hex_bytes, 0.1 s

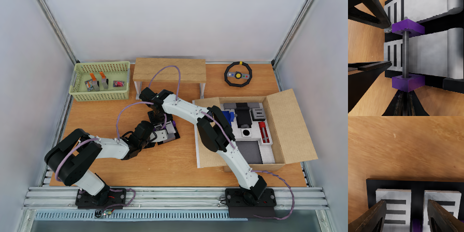R -73 933 515, -8 98 18, 94 1 35, 43. L -114 931 461, 21 69 69, 25 65 -72, 6. Camera 961, 0 86 50, 100 0 0

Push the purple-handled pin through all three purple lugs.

7FB7FD801800800800861800800800800800800FFF
